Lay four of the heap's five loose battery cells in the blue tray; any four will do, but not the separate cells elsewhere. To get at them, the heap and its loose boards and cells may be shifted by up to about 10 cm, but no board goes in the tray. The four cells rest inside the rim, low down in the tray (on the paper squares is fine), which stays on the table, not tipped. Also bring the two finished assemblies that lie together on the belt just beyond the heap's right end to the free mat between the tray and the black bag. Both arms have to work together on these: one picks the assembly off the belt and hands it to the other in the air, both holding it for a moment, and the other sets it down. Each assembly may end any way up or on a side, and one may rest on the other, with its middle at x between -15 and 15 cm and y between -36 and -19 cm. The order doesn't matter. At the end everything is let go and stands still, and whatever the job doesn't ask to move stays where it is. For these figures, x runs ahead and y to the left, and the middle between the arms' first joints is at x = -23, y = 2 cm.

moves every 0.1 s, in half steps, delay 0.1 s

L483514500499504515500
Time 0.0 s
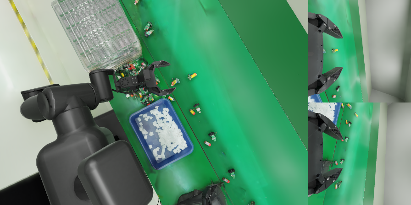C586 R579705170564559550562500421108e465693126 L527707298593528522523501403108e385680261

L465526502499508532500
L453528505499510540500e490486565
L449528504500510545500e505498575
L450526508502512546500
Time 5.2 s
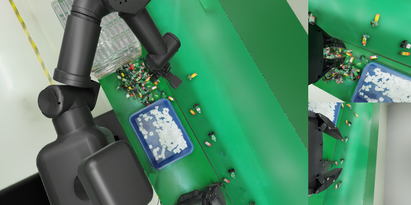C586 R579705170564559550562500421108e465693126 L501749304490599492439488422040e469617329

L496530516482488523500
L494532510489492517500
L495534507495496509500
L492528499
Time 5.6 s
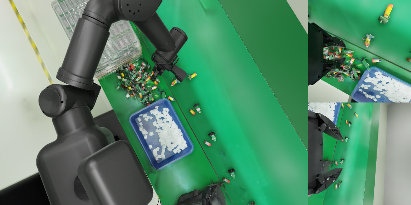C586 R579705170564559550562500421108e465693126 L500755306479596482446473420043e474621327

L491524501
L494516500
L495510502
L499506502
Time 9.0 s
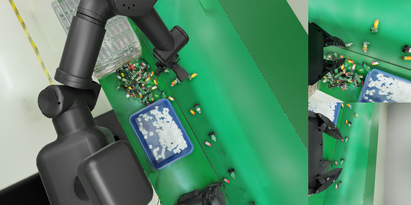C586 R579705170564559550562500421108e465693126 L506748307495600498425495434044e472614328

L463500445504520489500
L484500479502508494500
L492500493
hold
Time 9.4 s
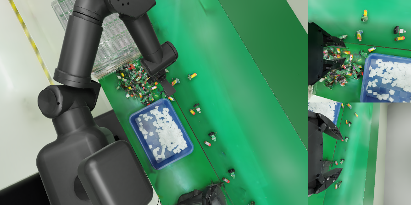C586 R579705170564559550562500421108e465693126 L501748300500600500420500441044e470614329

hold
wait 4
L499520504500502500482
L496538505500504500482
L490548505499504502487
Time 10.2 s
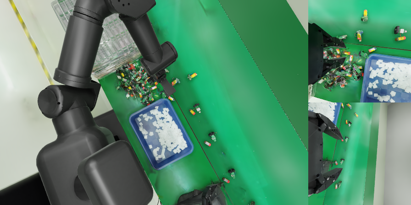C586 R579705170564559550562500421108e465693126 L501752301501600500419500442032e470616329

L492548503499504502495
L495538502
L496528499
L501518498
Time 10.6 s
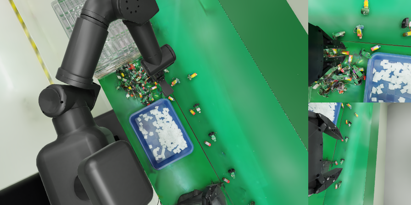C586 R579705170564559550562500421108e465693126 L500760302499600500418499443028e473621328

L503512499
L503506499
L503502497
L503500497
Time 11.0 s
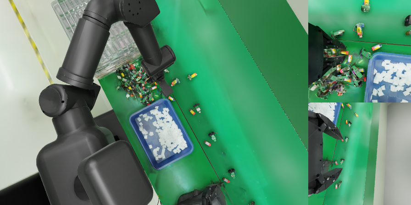C586 R579705170564559550562500421108e465693126 L500761302499600500418499443028e473623328

hold
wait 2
L501500498500500500472
L501500498500500500472
L501498498500500500482
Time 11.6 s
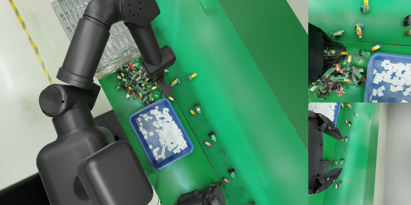C586 R579705170564559550562500421108e465693126 L500761301500600500418500443015e473622328

L500496500500500500485
L500474500500500500485
L499454502500500500485
L505440487501492498490
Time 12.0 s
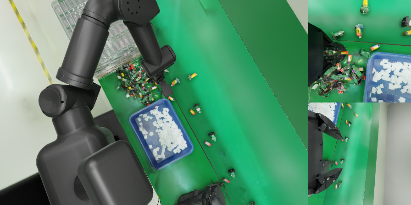C586 R579705170564559550562500421108e465693126 L500758301500600500418500443015e473620328

L508434473502486501490
L525450435501472498490
L538472407501458496490
L537492381498450499490
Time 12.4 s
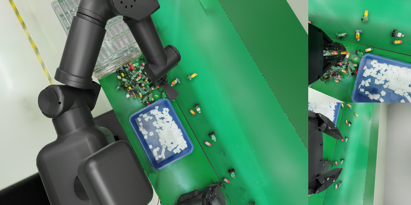C586 R579705170564559550562500421108e465693126 L504746289500600501433501426015e475617326

L538502373498446499490
L536508379498450499490
L530512389497452501490
L521526422499466502490
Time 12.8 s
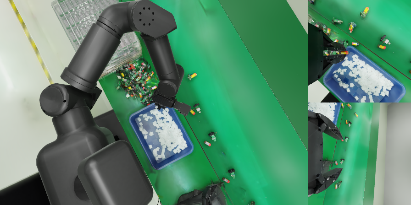C586 R579705170564559550562500421108e465693126 L511747264500600500467500406015e487625319

L513538449500480500490
L504544478500490500490
L497544492
L497534501
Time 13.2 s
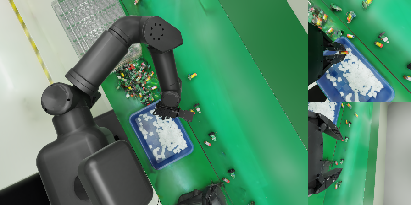C586 R579705170564559550562500421108e465693126 L513755258500600500476500403015e492632315

L497524501
L500512500
L500504500
hold
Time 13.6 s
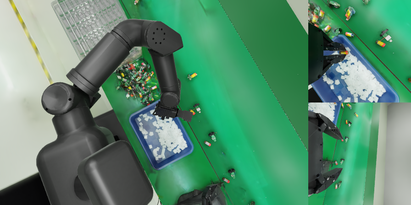C586 R579705170564559550562500421108e465693126 L513758258500600500476500403015e492635314

hold
L499498502500500500514
L499494502500500500510
L499474504500500500507
L497456507500496500500
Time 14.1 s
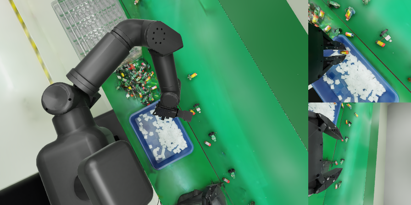C586 R579705170564559550562500421108e465693126 L512756258500600500476500403023e490633315

L492450531500482500500
L483454556500468500500
L467474590501448498500
L458492610500436500500
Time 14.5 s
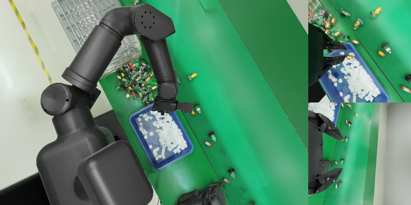C586 R579705170564559550562500421108e465693126 L510748266500600500493500400023e482629322

L451502612499434502500
L457504606500438500500
L467502575500456500500
L478500547500472500500
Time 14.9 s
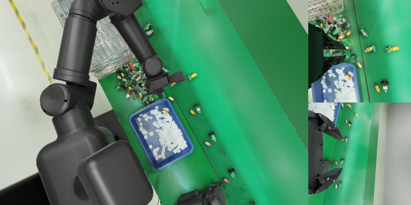C586 R579705170564559550562500421108e465693126 L501749290500600500540500408023e457629334

L490498520500488500500
L496500505
hold
hold
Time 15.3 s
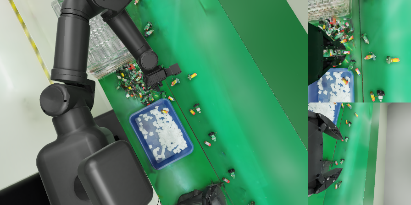C586 R579705170564559550562500421108e465693126 L500749292500600500544500410023e453629335

hold
L498518499499498502500
L498536499498496499500
L496546499
L494546500499498502500
L496536500
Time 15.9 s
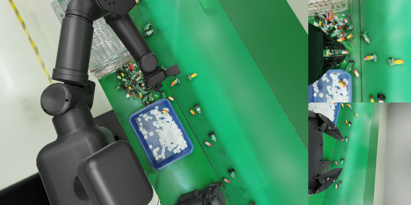C586 R579705170564559550562500421108e465693126 L500757292500600499546499411023e455632334

L497528501
L497518501
L497512501
L499506502
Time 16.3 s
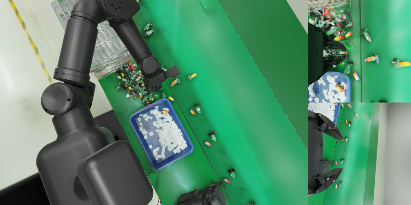C586 R579705170564559550562500421108e465693126 L499760292500600499547500411023e458634334

hold
hold
hold
L500502500500500500476
L500500500500500500476
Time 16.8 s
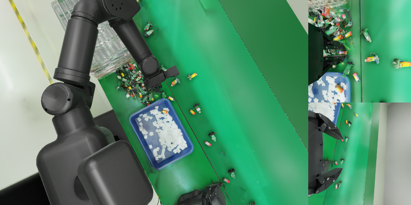C586 R579705170564559550562500421108e465693126 L499761292500600499546500411015e458634334

L500496500500500500485
L500494500500500500486
L500474500500500500486
L500454500
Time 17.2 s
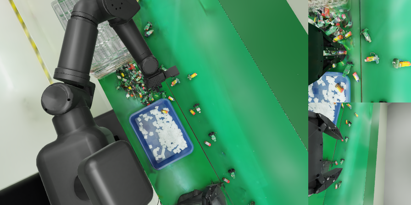C586 R579705170564559550562500421108e465693126 L499759292500600500546500411015e457633334

L501440485500498500490
L503436471500496500490
L504452435499492497490
L505470410499488497490
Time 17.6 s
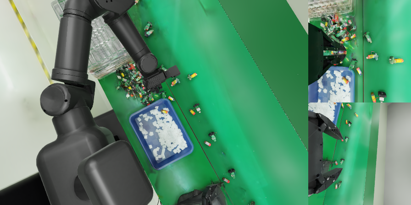C586 R579705170564559550562500421108e465693126 L500748287500600501550501414015e457631334

L494488378497488501490
L493498367497488501490
L487506373497490501490
L487512388497492501490
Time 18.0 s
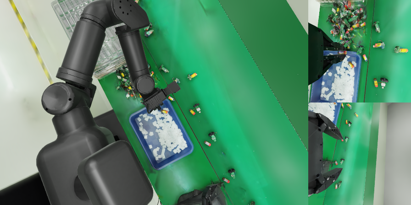C586 R579705170564559550562500421108e465693126 L500747263501600501559500419015e469638329

L489526423497494503490
L493536452
L496540481
L499540491
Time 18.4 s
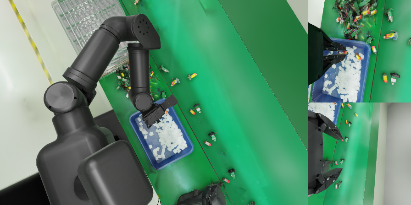C586 R579705170564559550562500421108e465693126 L499753251500600499561499421015e478647322

L498530499
L496520500
L498510499e494512500
hold
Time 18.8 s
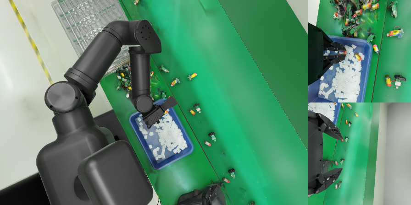C586 R579705170564559550562500421108e465693126 L498758251500600500561500421015e479650321

hold
hold
hold
L501496503500500500514
L502492501500500500511
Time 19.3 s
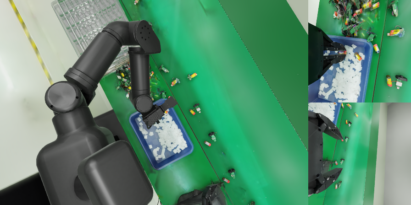C586 R579705170564559550562500421108e465693126 L498758251500600499561500421016e478650321

L501470503500498500508
L500452506
L503448536497496503500
L505452564493496506500
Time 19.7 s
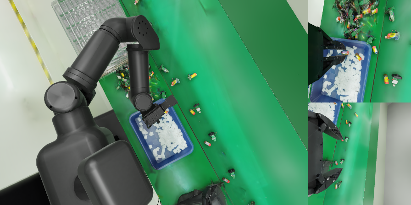C586 R579705170564559550562500421108e465693126 L497750254497600498562500421024e473645325

L512468603492492510500
L512484625489490511500
L516492643489486511500
L511494644491486513500
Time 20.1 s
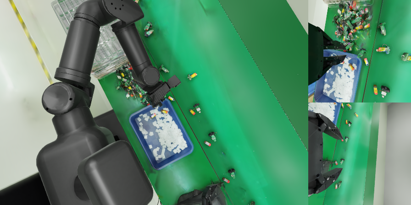C586 R579705170564559550562500421108e465693126 L498746277488599489565499424024e458635334

L512496646491486513500
L511496644489486513500
L510504635489488511500
L509512621489490511500
